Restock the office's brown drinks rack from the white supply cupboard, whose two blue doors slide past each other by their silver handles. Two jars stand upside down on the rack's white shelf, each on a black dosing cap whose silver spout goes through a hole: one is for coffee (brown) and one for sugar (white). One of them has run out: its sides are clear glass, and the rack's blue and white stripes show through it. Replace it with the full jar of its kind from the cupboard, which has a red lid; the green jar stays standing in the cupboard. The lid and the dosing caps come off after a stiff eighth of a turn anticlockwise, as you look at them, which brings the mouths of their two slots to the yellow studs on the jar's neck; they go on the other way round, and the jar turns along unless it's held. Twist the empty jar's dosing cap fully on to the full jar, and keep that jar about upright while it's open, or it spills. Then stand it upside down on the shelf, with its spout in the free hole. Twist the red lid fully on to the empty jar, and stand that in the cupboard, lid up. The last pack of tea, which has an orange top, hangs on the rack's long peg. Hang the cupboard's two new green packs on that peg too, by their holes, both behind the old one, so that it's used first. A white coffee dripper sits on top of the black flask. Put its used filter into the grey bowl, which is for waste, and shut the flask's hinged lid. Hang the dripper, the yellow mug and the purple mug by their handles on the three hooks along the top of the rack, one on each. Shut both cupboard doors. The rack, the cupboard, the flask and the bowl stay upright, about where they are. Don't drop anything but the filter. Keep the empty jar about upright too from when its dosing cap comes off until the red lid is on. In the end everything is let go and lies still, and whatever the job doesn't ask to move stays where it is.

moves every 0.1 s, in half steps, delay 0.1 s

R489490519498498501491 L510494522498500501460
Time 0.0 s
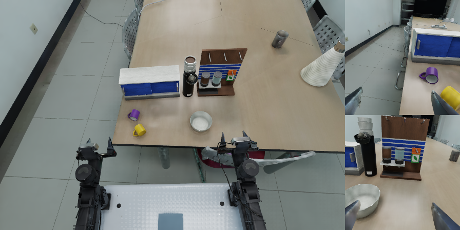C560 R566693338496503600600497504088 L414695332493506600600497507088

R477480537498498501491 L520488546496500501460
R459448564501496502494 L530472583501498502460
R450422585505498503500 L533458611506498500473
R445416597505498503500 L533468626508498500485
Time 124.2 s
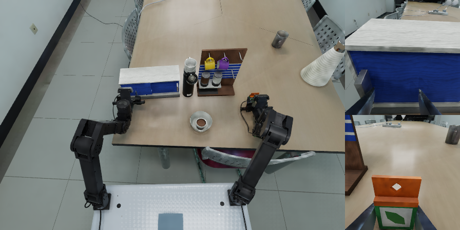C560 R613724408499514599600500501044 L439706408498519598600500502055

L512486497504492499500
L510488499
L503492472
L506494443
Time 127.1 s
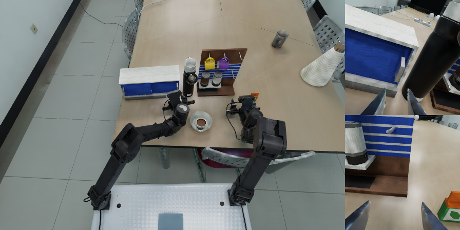C560 R581709396493516598600499507062 L505702400495516599596473509027

R411462492 L497510528
R434472494498502501500 L494508557
R472488497 L492510566
R498494501 L495514561
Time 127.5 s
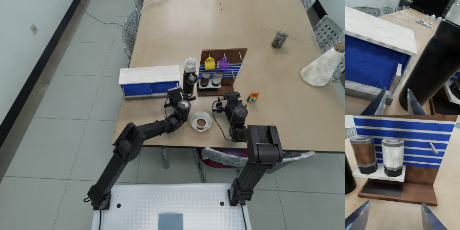C560 R566704395491518598600499510062 L504702409492515599595472512027

R506496500 L502516532495504505500
R506494500 L506516509495504505500
R506494500 L483512498497502505500
R506494500 L460512496
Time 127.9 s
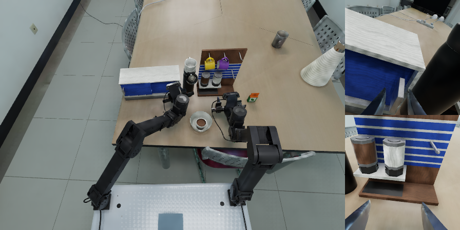C560 R566704395491518598600499509062 L503704412493517598596473511027

R504494501 L422506493
R502496501 L389494496
L371494498
L371494498
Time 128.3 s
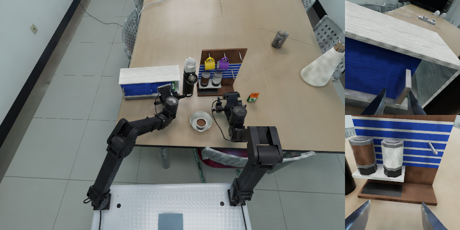C560 R566704395492518598600499508062 L486705411495518598596473510027

L382492498
L392492497
L425492499
L454492499
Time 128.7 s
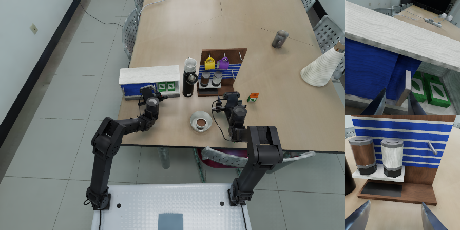C560 R566703395492518598600499508062 L467705410494518598596473511028

L482494501
L482496501
L496496499501494504500
L510496497501494504500
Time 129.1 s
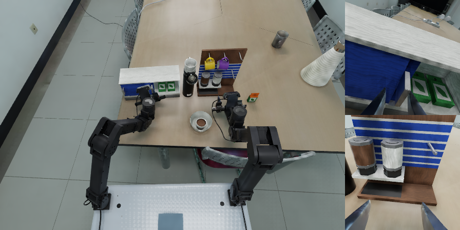C560 R566703395492518598600499508062 L467705410497518598596472508027

L507496496501494504500
L506502498
L507510469
L511512439
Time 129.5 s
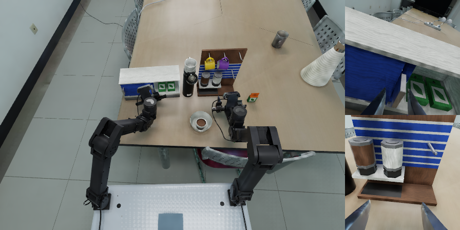C560 R566703395492518598600499508062 L467704408493517598596473511027

L512504451
L508494483
L496496501
L496502499
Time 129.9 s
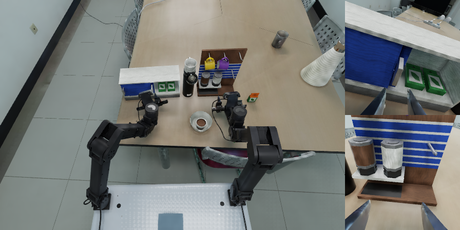C560 R566703395492518598600499508062 L469704402494516598596474510027

L499502498
hold
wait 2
L525506500496504507522
L548510500491508513522
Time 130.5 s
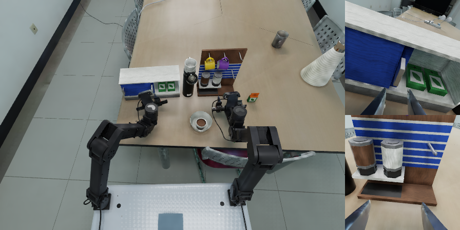C560 R566703395492518598600499508062 L469704402494517598596474511036

L591518499484516525513
L614534500478520535500
L615544505478520537500
L599546514480516534500
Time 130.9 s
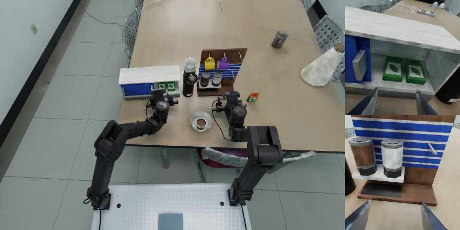C560 R566703395492518598600499508062 L490706403502524597599489500049

L552544526486508524500
L517538535491504515500
L498528525495500505500
L499516511
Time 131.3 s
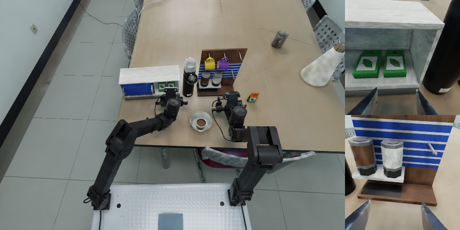C560 R566703395492518598600499508062 L495712408502530595600499498049

L504508501
L506508498
L504508499
L504510499
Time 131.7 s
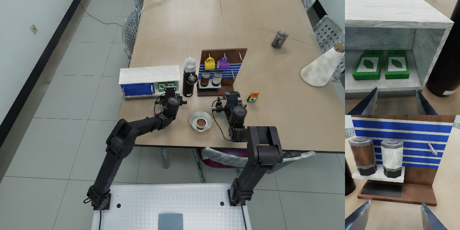C560 R566703395492518598600499508062 L495712408502530595600499498049

L504508499
L504506499
hold
hold
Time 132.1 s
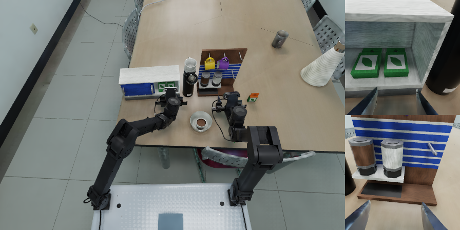C560 R566703395492518598600499508062 L496713408503531595600500497049

hold
L499502504500498500500
L498504509500496500500
L496508516501490502500
L493510522501484502500
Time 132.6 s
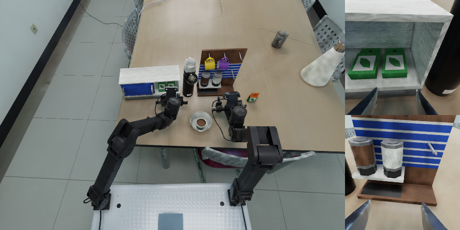C560 R566703395492518598600499508062 L497713409501531595600500499049

L492512525500482500500
L493514522500484500500
L494510518500486500500
L493508514500488500500
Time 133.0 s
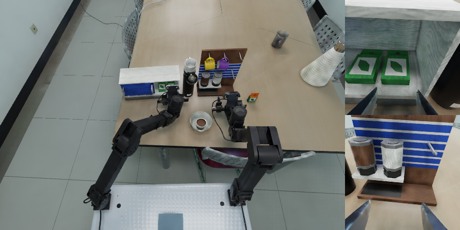C560 R566703395492518598600499508062 L496716414493531595600501507049

L493504506500492500500
L494502502
L494500500
L494498502
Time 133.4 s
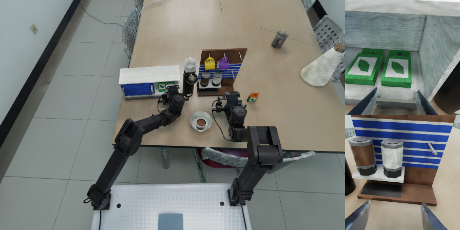C560 R566703395492518598600499508062 L496716415490531595600501510049

L496498501
L496500499
hold
hold
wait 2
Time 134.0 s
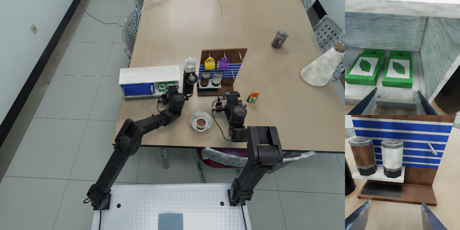C560 R566703395492518598600499508062 L496716415490531595599501511049

L498500507499496498500
L497502513501490498500
L496506517499492498500
L494510518
L497508521
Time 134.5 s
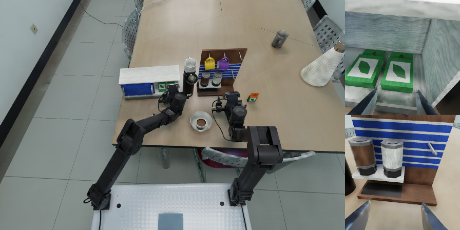C560 R566703395492518598600499508062 L495717417486530594599499515049

L498506523
L500504515
L501504504
hold
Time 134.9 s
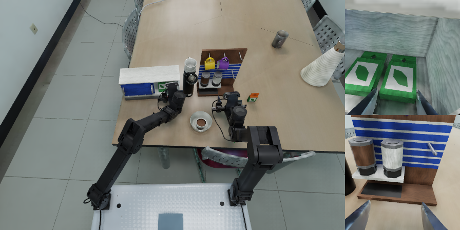C560 R566703395492518598600499508062 L494718420485530594599499516049

L504500501
L504500501
hold
hold
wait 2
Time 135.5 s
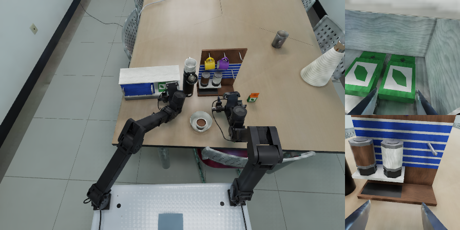C560 R566703395492518598600499508062 L495718420486531594599499515049

hold
L500500500500500500481
L500500500500500500481
L500500500500500500486
